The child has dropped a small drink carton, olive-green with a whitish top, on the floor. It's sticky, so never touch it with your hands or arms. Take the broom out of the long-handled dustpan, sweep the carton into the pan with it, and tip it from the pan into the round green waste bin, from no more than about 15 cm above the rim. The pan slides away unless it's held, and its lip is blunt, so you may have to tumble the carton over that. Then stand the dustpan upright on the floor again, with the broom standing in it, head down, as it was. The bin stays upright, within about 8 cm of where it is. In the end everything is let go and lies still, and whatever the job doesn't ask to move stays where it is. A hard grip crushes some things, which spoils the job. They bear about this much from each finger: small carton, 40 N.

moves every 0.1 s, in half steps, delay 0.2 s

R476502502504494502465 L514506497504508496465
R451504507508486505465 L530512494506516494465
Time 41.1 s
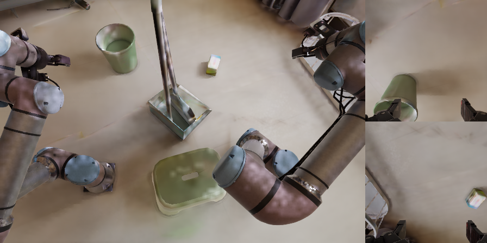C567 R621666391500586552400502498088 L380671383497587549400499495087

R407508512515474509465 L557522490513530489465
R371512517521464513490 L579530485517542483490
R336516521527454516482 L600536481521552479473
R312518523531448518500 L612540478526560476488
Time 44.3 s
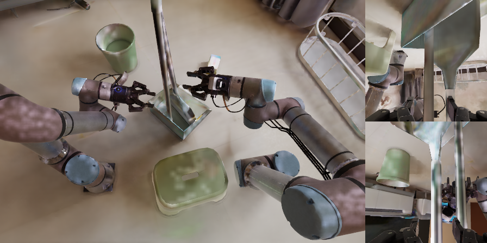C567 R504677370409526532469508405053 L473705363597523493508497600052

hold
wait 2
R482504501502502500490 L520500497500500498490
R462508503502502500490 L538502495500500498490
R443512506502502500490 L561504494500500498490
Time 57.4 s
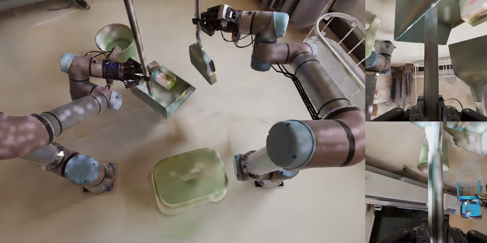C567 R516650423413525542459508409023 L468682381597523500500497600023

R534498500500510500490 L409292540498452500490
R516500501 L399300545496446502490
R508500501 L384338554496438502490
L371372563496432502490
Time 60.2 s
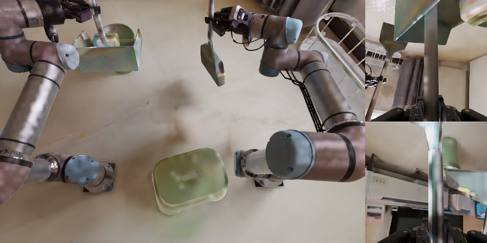C567 R526649423418525551450508414023 L428631415574537556435517574023

L493470596466500498490
L494474592468500498490
L494478590470500498490
L496486566476500498490
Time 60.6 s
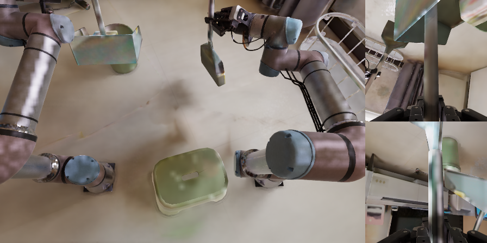C567 R526649423418525551450508414023 L427627427575544550436529571023

L497492546484500499490
L498496526490500499490
L499498514
L499498508
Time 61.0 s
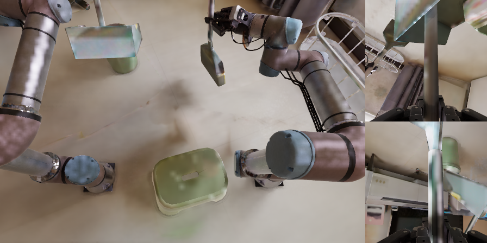C567 R526649423418525551450508414023 L426625435575549545436536568023

L500498504
hold
hold
hold
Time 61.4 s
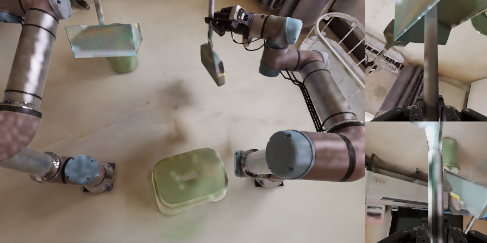C567 R526649423418525551450508414023 L426624437575549544436537567023

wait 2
L502504476506500500490
L503506452512500501490
L506510408522500501490
L509514372530500502490
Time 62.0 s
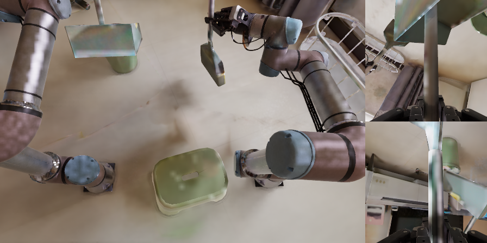C567 R526649423418525551450508414023 L426624436575549544436537567023

L513522339538502503490
L517528317542502503490
L531536306544508501490
L546542301544512499490
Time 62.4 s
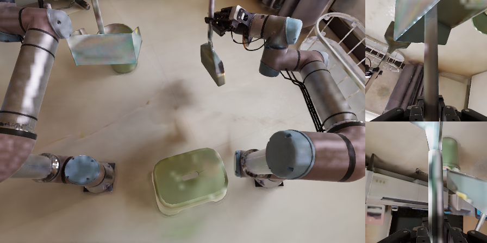C567 R526649423418525551450508414023 L427626423575545549436529571023

L575544309540522497490
L601546318536532496490
L631548341530544496490
L652550360524552496490
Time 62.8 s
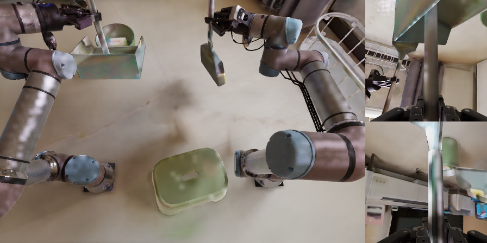C567 R526649423418525551450508414023 L433630399577535553439516578023

L663566381520558495490
L666584393516560495490
L657610406514558495490
L648632418512554495490
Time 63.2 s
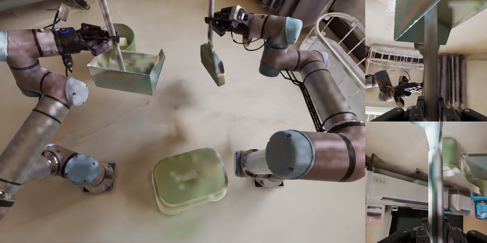C567 R526649423418525551450508414023 L450636382587529540457507590023

L631654429510548497490
L619670436510544497490
L608682441510540497490
L600688447508538497490
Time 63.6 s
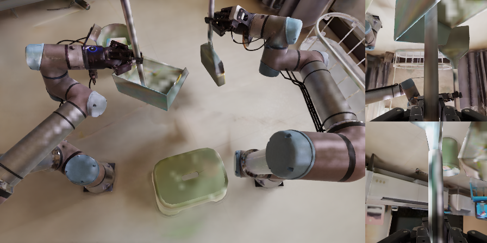C567 R526649423418525551450508414023 L468651373595525520478503598023

L594692450508536497490
L587694452508536497490
L577686457506532498490
L567678462506528498490
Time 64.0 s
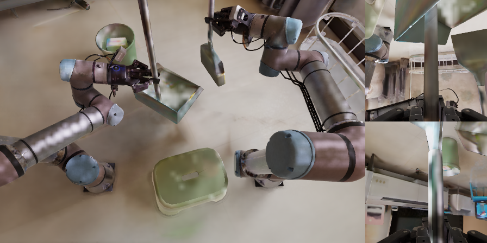C567 R526649423418525551450508414023 L481673367597523506494499600023

L546660471504520498490
L529642480502512500490
L515616485502508500490
L507594490
